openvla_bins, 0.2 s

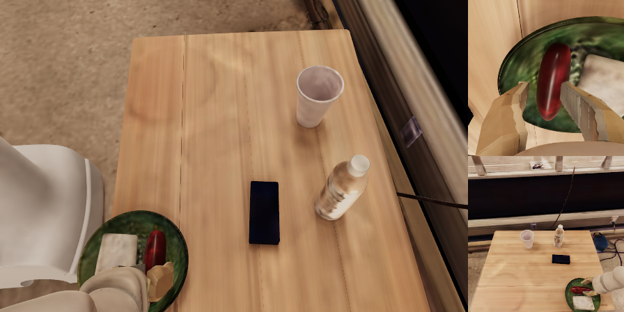R -143 207 603, 7 9 99, -99 10 6, 62. Camera 680, -1 -46 -89

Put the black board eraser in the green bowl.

128 128 128 128 128 128 77
